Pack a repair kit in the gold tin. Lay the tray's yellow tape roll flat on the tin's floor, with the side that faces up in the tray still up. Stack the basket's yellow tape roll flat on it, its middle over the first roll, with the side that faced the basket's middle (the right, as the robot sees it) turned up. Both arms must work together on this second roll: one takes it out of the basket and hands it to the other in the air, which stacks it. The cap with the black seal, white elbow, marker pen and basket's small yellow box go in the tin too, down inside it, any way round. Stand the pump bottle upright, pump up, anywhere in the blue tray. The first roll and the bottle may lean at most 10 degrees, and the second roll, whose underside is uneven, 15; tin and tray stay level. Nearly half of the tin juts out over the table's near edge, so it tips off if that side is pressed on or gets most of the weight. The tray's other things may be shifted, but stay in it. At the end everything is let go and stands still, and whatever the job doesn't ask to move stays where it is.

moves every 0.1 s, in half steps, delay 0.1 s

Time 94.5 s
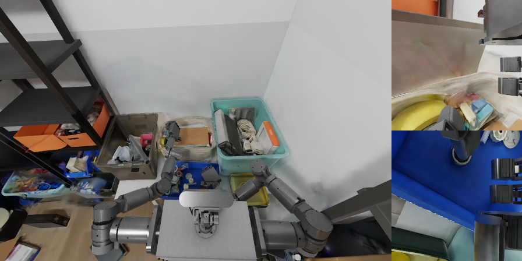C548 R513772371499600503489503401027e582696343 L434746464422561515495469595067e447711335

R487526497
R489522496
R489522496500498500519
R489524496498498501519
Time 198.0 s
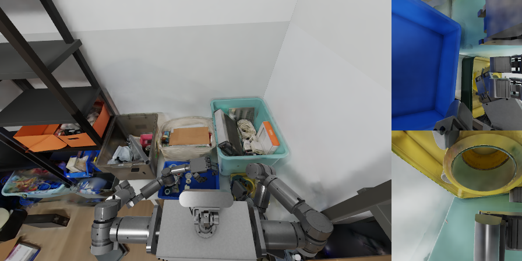C548 R580777359579554530528513405086e583691345 L516747369531593478585484551038e398735329

R500506500
R499504498
R500500500
hold
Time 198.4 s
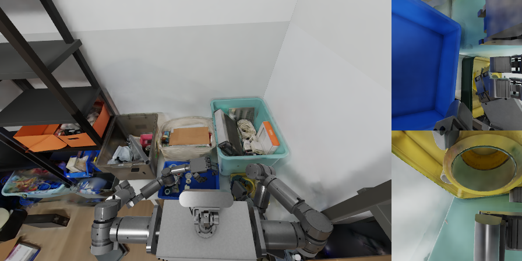C548 R580778360579553531528513405086e584692345 L516747369531593478585484551038e398735329

hold
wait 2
R500500500500500500514
hold
hold
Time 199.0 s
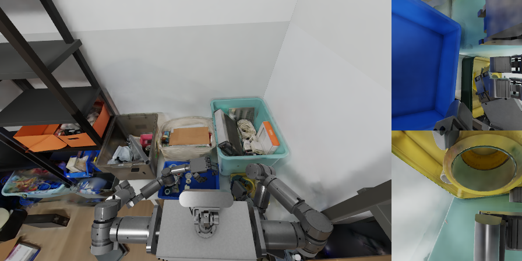C548 R580778360579554531528513405086e584692345 L516747369531593478585484551038e398735329

R500500500500500500493
R500500500500500500489
hold
hold
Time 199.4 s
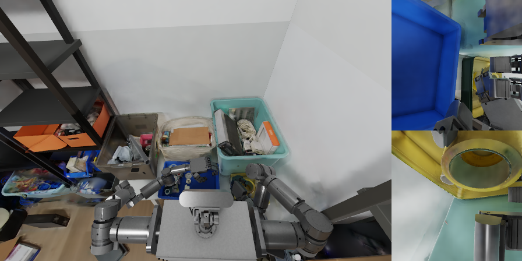C548 R579778359578554530528513405087e584692345 L516747369531593478585484551038e398735329

hold
R500500500500500500520
R500500500500500500520
R500500500500500500511
hold
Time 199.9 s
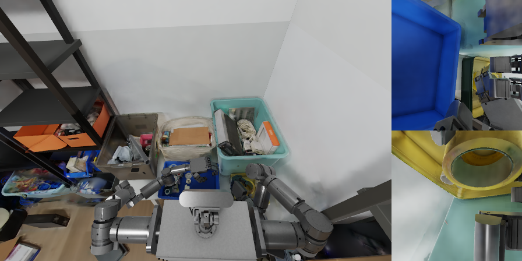C548 R580778360579554530528513405094e584692345 L516747369531593478585484551038e398735329

hold
hold
R500500500500500500519
R499500498500500500519
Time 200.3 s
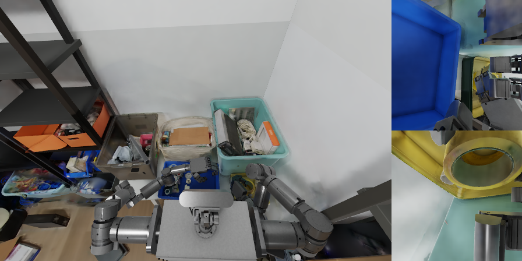C548 R580778360579554530528513405099e584692345 L516747369531593478585484551038e398735329

R500500500500500500509
hold
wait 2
R500498500500500500510
R500496500500500500510
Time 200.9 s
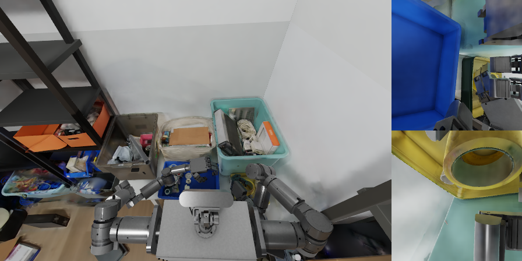C548 R580778360579554531528513405113e583691345 L516747369531593478585484551038e398735329

R500478500500500500505
R499460498
R495442498
R490432498
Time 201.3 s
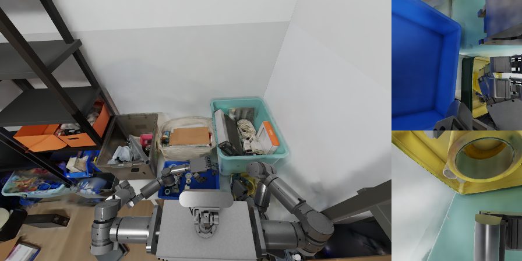C548 R580772359579554530528513405119e583686346 L516747369531593478585484551038e398735329

R490438498
R490446498
R495470498
R500492500
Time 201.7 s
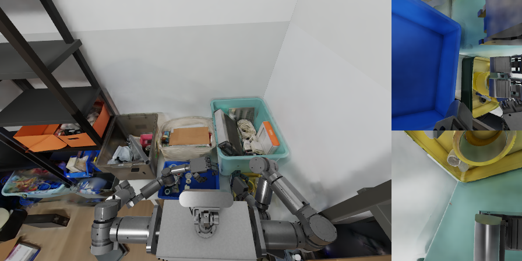C548 R577760359579554531528513405119e582675345 L516747369531593478585484551038e398735329

hold
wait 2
L499498512502498499500e503500501
L496492545508490498500e509498504
L491484588514482497500e518494509
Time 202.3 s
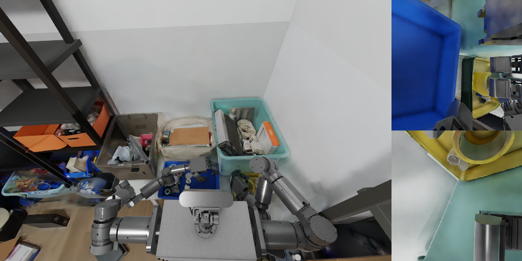C548 R577760359579554531528513405119e582674345 L516747369531593478585484551038e398735329

L484474627519472497500e526490516
L472464658522464495500e532486520
L456458679522458495500e540480522
L439454690522454495500e545476527
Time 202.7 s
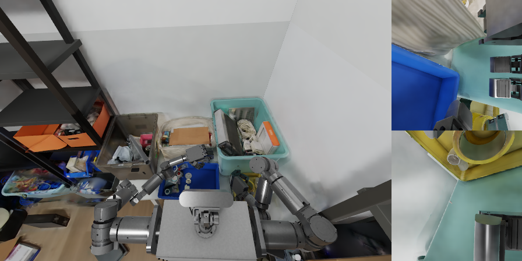C548 R577760359579554531528513405119e582674345 L510742400535594502570473566038e404732332

L423454689523450497500e548472527
L409460678519448497500e549468527
L399472663513450498500e550462528
L401488640506452499500e550458528
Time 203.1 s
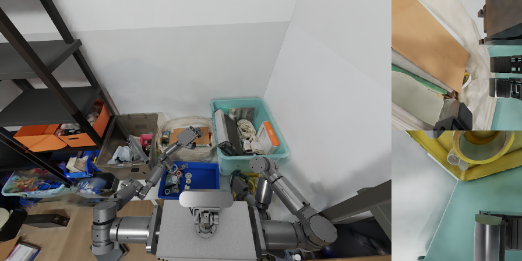C548 R577760359579554531528513405119e582674345 L492734440530591529541460582038e414726337

L409504613501454497500e548456525
L424520585496458497500e547456521
L445532559492464497500e543456519
L469542536490470498500e539454516
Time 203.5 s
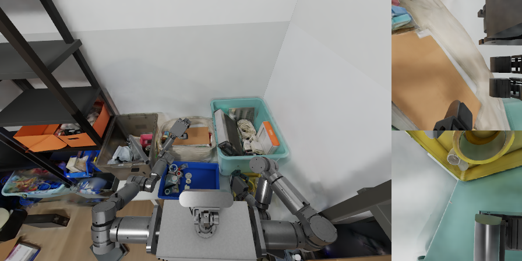C548 R577760359579554531528513405119e582674345 L474736461519590538515459590038e423718342

L492544515487478497500e536456513
L515542499485484497500e530462510
L528536488486488498500e526466507
L536530482487492497500e523468506
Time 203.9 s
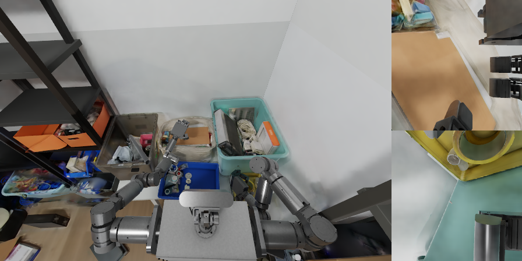C548 R577760359579554531528513405119e582674345 L472746465512594532497468595038e431708346

L537522481491496496500e518476504
L532514484494498496500e513482503
L520508490e507490501
L509502495e503496501
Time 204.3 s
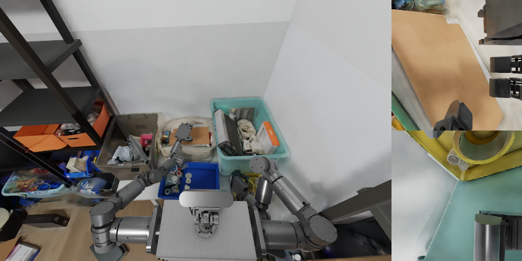C548 R577760359579554531528513405119e582674345 L478751461513596527494474596038e434703346

hold
hold
hold
hold
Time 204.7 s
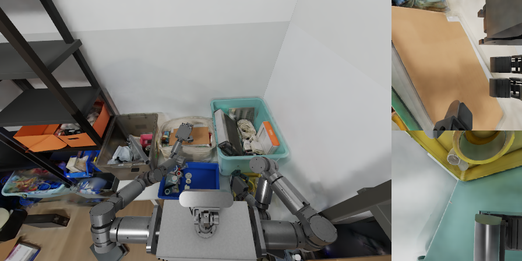C548 R577760359579554531528513405119e582674345 L479751461513596527493474596038e435703347

L496500504499498503500e501496502
L485496514496494506500e504496500
L470492524495488512500e512498494
L450490530491482518500e518498491
L434494529488478520500e522496491
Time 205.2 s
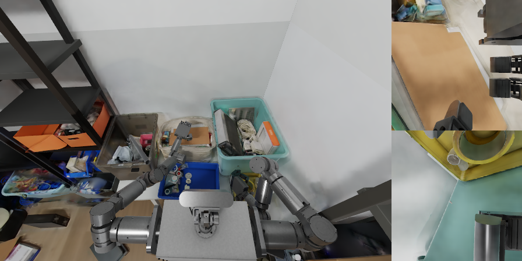C548 R577760359579554531528513405119e582674345 L474749465504597525489476596038e437702346

L420496523483476520500e524496490
L410504508479476520500e528500484
L405510494476476519500e528500484
L406520478473478518500e525496487
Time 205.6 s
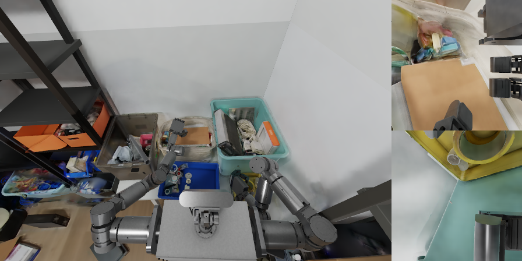C548 R577760359579554531528513405119e582674345 L455748469485598511475485596039e442701344

L415522469473482514500e523496488
L428524465475486513500e517496489
L450520467481490507500e513498491
L478512478488494499500e508504494
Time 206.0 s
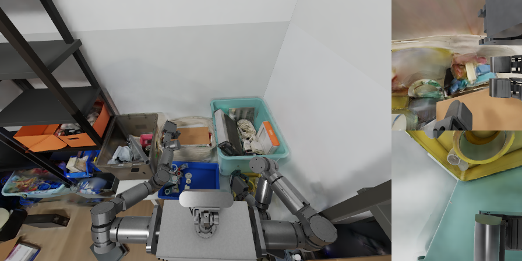C548 R577760359579554531528513405119e582674345 L438753462473596491464499593039e446700342

L489504492e503506496
Le498510496
Le498514496
Le498514496
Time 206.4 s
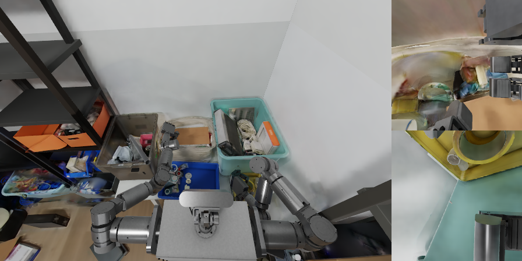C548 R577760359579554531528513405119e582674345 L435754460473595487462502593039e447699341

Le498514496
L500500500e496516496
L500502500e496518496
L498504501e494520496
L498504501e494522496
L498506501e493524495
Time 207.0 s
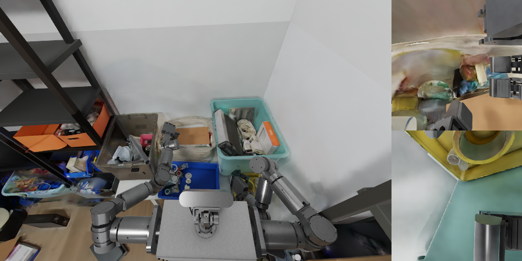C548 R577760359579554531528513405119e582674345 L436754460474596487462503593039e447699341

L498506501e493526495
L497504499e493528495
L497504499e492528493
L496504500e493526495
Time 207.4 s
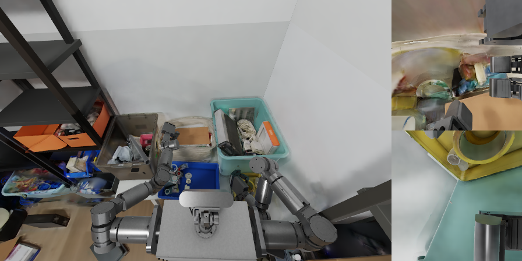C548 R577760359579554531528513405120e582674345 L436755461474596487462502593039e446700341

L496504502e491526496
L498504501502502499500e491526496
L498506501e492528493
L496508500
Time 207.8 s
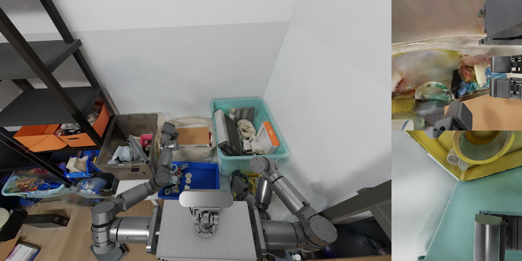C548 R577760359579554531528513405120e582674345 L435755461474596488463501593039e445703341

L497506499
L497504499
L500504500
L498504501
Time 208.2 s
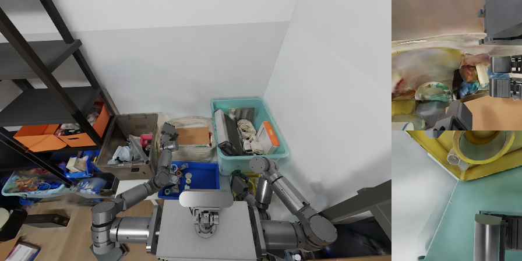C548 R577760359579554531528513405120e582674345 L435757461474596488463502593039e444704341

L498504501
L498504501
L498506501
L497506499
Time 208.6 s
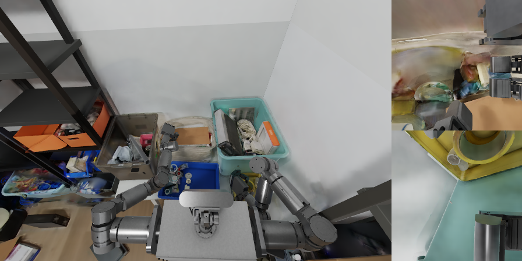C548 R577760359579554531528513405120e582674345 L434757461474596488463502593039e444705341

L497504499
hold
L500504500
L500506500
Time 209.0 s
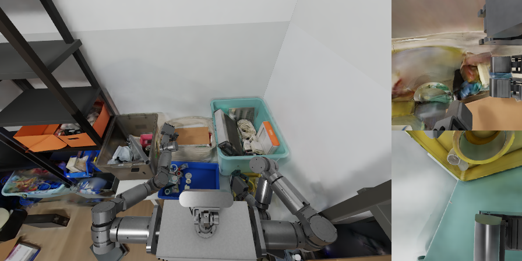C548 R577760359579554531528513405120e582674345 L434758461474596488463501593039e444705341

L500506500
L500504500
L500504500
L498504501
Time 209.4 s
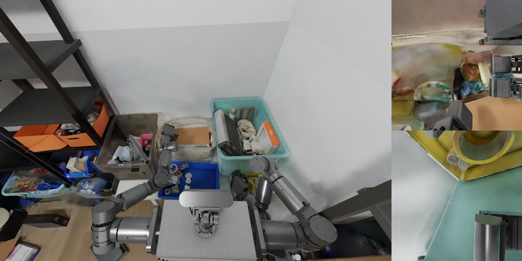C548 R577760359579554531528513405120e582674345 L434759461474596488463502593039e443705341

L500506500
L500506500
L500504500
L500504500
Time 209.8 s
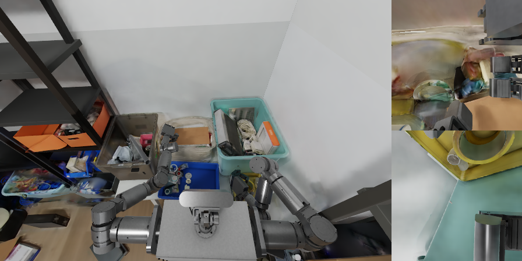C548 R577760359579554531528513405120e582674345 L434760461474596488463502593039e443705341

L500506500
L500506500
L500506500
L500504500
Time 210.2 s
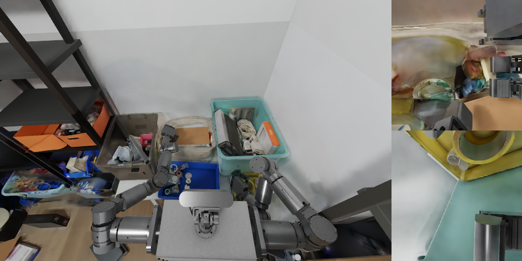C548 R577760359579554531528513405120e582674345 L434762461474596488463502593039e443705342

L500500500
hold
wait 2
L504502498
L505502497
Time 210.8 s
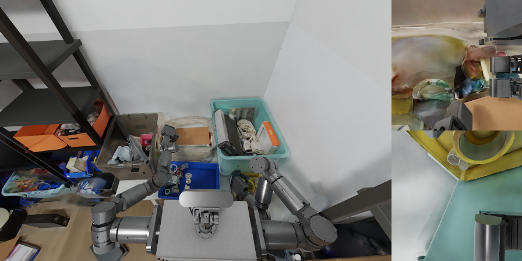C548 R577760359579554531528513405120e582674345 L434762461474596488463502593039e443705342

L507502496
L505502497
L505502497
L506500499
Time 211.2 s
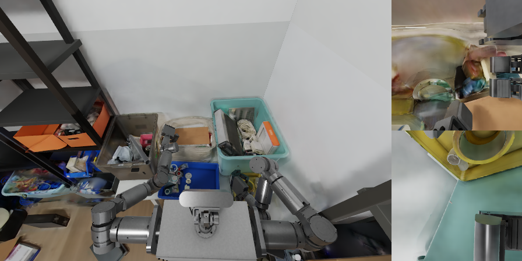C548 R577760359579554531528513405120e582674345 L434762461473596488463501593039e443705342

L506500499
L504500500
L504500500
L506500499
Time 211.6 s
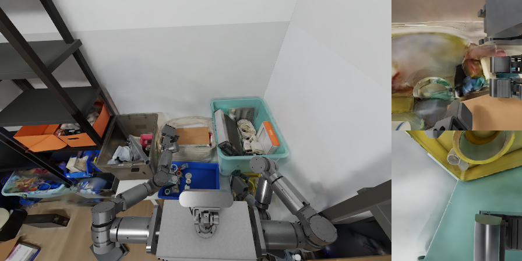C548 R577760359579554531528513405120e582674345 L435762461473596488463501593039e444704342

L504500498
L504500498
L504500500
L506500499
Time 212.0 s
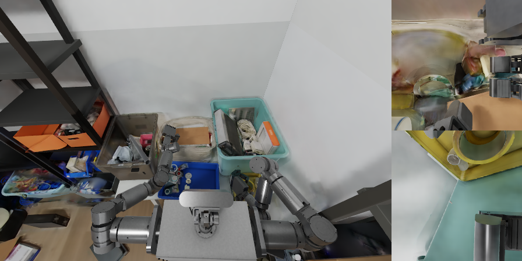C548 R577760359579554531528513405120e582674345 L436762460473596488463501593039e444703342

L506500499
L504500500
L504500498
L504500498
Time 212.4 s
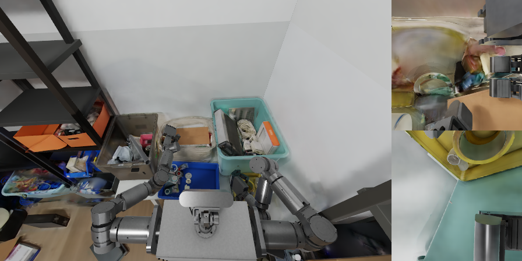C548 R577760359579554531528513405120e582674345 L437762460473596488463501593039e445702342

Le504488503
Le502490504
hold
hold
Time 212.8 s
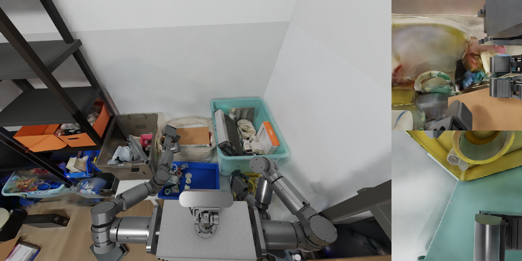C548 R577760359579554531528513405120e582674345 L437762460474596488463502593039e445701342

hold
hold
hold
hold
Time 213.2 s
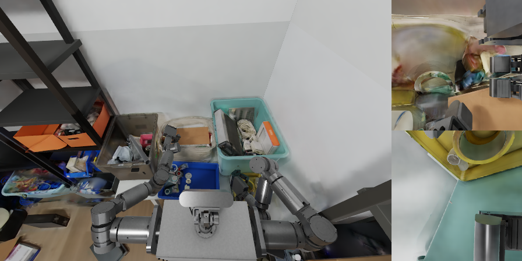C548 R577760359579554531528513405120e582674345 L437762460473596488463501593039e445701342

hold
L496494500
L489488501
L485492501
L488500499
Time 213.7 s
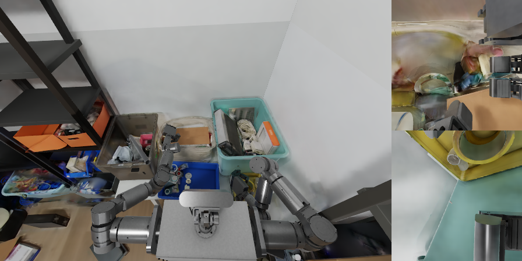C548 R577760359579554531528513405120e582674345 L437760460474596488463502593039e446702341

L488502499
L491500500
L491500500
L494500501
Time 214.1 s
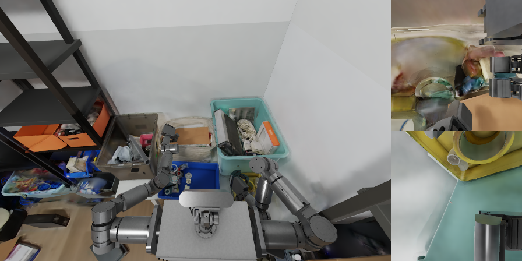C548 R577760359579554531528513405120e582674345 L435760460474596488463501593039e444706340

L494502501
L496500500
L497502499
L496502500
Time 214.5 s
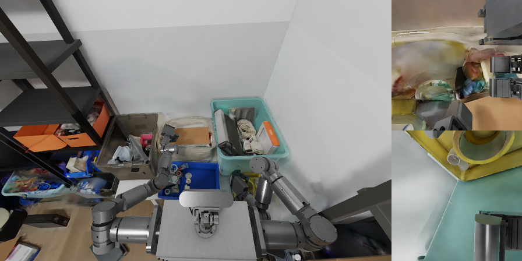C548 R577760359579554531528513405120e582674345 L434760460474596488463501593039e443707340

L496502500
L496502500
L496502500
L496504500
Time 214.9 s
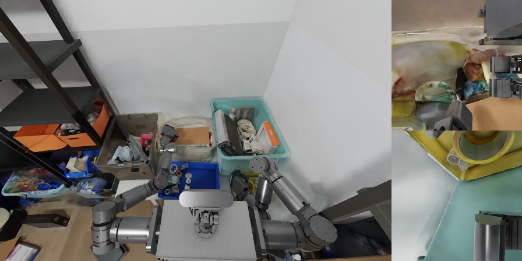C548 R577760359579554531528513405120e582674345 L433761460474596488463501593039e443708340

L498504501
L500504500
L500504500
L498506501
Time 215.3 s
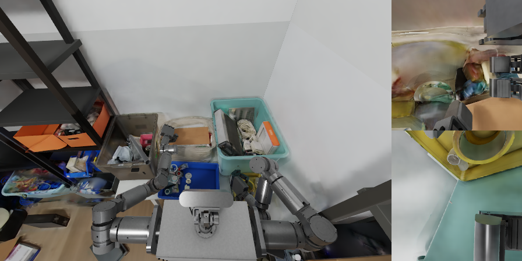C548 R577760359579554531528513405120e582674345 L433761460474596488463501593038e442709340

L500504500
hold
hold
hold
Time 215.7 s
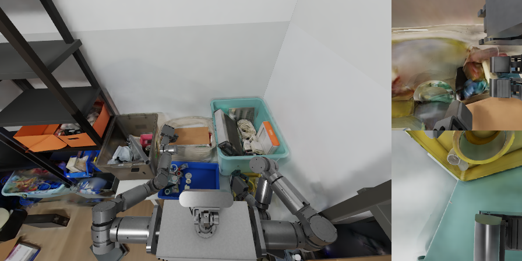C548 R577760359579554531528513405120e582674345 L433762461474596488463501593039e442708340

hold
L500502500
L503504501
L506504499
L508502498
L506500499
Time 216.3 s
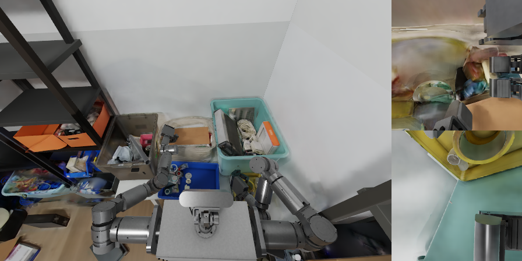C548 R577760359579554531528513405120e582674345 L433762461473596489463501593038e443707341

L506500499
L506502499
L506500499
L504500500
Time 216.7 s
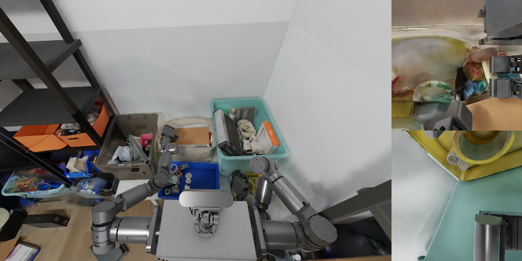C548 R577760359579554531528513405120e582674345 L433762461472595489463500593038e443706341

L504500500
L506500499
L508502498
L506500499
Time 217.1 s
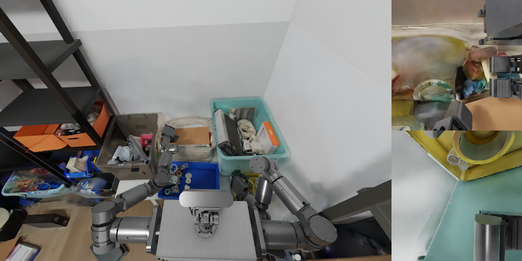C548 R577760359579554531528513405120e582674345 L434762461472595489463500593038e444704341

L506500499
L508502498
L508502498
L508500498
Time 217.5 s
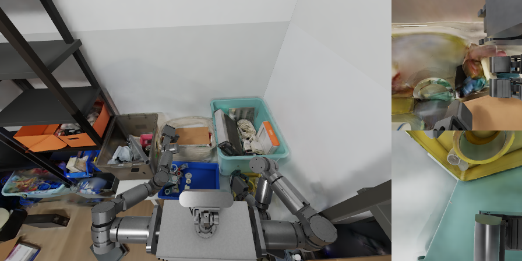C548 R577760359579554531528513405120e582674345 L435762460472595489463500593038e444703342

L504500500
hold
hold
hold
